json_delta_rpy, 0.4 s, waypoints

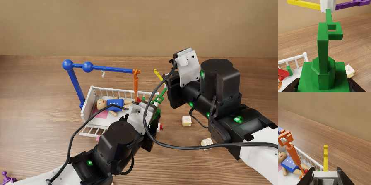R 383 -53 283, 80 49 -35, 53 -85 0, 22. L 306 -5 199, 85 -46 -27, -48 -88 0, 39. Camera 7 -5 703, 60 6 -80, 5 -100 -4

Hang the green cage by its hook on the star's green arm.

{"right": {"position": {"x": 0.5, "y": 0.2, "z": 0.4}, "rotation": {"roll": 0.0, "pitch": -0.1, "yaw": 0.0}, "grip": 0.11}, "left": {"position": {"x": 2.0, "y": -4.4, "z": -3.0}, "rotation": {"roll": -0.3, "pitch": 0.1, "yaw": 0.2}, "grip": 0.30}}
